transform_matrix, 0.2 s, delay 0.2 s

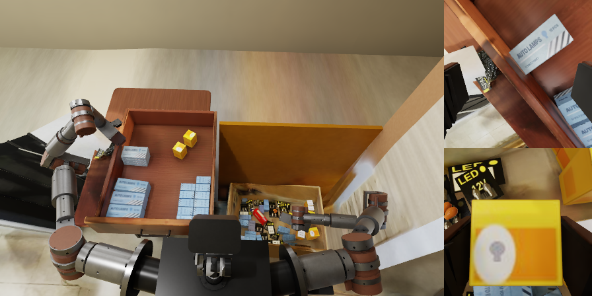R 327 -399 -281, 43 -18 -89, -39 -92 -1, 48. L 479 423 226, 30 -1 -95, -62 -76 -18, 72. Camera -147 -5 1121, 54 0 -84, 2 -100 2
right matrix: 0.813 -0.395 0.428 0.327 -0.352 -0.919 -0.179 -0.399 0.464 -0.005 -0.886 -0.281; gripper: 0.048
left matrix: 0.725 -0.622 0.297 0.479 -0.649 -0.761 -0.011 0.423 0.233 -0.185 -0.955 0.226; gripper: 0.072

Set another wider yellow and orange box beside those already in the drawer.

right matrix: 0.812 -0.396 0.429 0.330 -0.352 -0.918 -0.181 -0.398 0.466 -0.004 -0.885 -0.265; gripper: 0.046
left gripper: 0.071
